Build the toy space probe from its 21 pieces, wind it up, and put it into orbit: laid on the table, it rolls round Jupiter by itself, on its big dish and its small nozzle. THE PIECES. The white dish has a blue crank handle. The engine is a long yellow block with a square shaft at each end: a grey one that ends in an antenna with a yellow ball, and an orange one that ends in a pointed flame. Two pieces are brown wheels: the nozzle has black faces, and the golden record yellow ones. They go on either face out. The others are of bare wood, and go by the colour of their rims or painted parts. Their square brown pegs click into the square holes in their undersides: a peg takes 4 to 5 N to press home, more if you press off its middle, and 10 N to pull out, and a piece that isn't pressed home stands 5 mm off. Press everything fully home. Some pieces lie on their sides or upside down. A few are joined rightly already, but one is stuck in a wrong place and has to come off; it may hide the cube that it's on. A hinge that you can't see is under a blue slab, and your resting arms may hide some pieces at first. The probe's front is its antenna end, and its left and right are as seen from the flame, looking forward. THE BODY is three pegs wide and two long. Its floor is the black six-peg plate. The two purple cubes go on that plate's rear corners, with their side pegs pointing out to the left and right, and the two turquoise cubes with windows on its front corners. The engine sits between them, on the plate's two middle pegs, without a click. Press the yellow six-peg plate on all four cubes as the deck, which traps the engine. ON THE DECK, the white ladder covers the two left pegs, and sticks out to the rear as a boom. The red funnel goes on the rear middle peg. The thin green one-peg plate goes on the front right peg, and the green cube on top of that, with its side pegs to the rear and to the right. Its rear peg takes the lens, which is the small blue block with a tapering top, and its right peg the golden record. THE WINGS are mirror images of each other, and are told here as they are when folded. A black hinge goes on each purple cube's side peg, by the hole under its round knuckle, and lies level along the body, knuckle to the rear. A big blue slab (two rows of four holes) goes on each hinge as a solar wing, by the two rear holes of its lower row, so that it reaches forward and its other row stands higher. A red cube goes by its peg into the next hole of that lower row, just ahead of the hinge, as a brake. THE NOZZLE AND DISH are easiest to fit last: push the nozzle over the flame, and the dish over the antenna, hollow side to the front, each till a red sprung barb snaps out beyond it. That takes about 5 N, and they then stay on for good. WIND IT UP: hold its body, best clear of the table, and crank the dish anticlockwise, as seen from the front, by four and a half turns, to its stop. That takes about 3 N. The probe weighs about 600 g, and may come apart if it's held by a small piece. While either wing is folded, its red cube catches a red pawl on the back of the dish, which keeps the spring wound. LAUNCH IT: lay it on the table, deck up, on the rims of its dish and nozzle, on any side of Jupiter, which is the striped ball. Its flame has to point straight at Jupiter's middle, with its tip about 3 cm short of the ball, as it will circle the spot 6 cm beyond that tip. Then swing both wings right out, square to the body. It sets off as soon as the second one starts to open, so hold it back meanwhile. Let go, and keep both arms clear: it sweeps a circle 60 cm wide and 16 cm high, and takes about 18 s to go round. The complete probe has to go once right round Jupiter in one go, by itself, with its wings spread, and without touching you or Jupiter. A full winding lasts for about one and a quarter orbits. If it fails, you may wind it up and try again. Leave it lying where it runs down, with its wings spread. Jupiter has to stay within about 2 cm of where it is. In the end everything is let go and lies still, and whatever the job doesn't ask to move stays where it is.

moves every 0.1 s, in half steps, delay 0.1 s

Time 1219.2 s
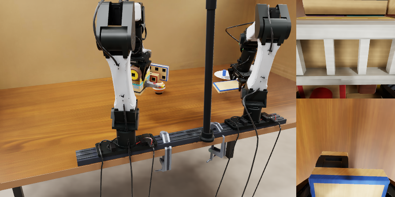C524 R604611541493596528533528410064 L487584492501599512592504461063

R472474524516474502490 L505522489490478490490
R480474521515480504490 L506522491492484491490
R484476516512486504490 L508520490493490493490
R487478513511488505490 L509518492494494495490
